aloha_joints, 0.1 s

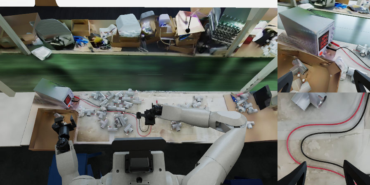R joints -78 -49 111 110 -42 -43 27, 454 -75 93, 0 31 -95, 100 -1 0, 55. L joints -26 10 28 -128 22 38 -1, 433 480 213, 90 26 -36, 28 -96 2, 89. Camera 29 20 1322, 48 -3 -88, -2 -100 2
[-0.462, 0.172, 0.497, -2.241, 0.392, 0.670, -0.011, 0.99, -1.367, -0.848, 1.930, 1.926, -0.737, -0.750, 0.478, 0.61]

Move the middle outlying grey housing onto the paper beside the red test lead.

[-0.468, 0.175, 0.500, -2.240, 0.394, 0.670, -0.006, 0.99, -1.391, -0.879, 1.937, 1.877, -0.539, -0.610, 0.693, 0.64]
